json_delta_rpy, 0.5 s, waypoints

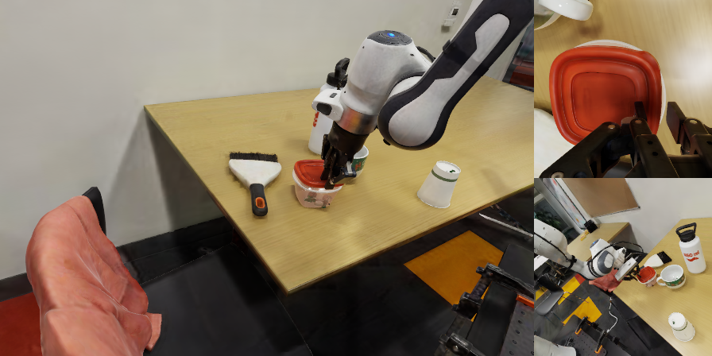R 565 -121 94, 18 -11 -98, -80 56 -22, 25. Camera 261 540 534, 49 -68 -54, -75 -64 12

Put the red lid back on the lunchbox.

{"arm": {"position": {"x": 11.1, "y": 16.1, "z": 64.5}, "rotation": {"roll": 0.2, "pitch": -0.2, "yaw": 0.0}}}
